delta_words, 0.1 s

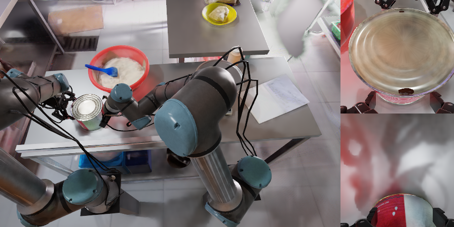R -336 889 483, -48 87 13, -27 0 -96, 87. L -489 889 513, 53 85 -4, -10 1 -100, 87. Camera 944, -1 87 49, 100 1 0

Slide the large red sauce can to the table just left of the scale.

R right 42 up 2 near 10 ccw 1 open 1 L right 41 near 16 ccw 2 close 1
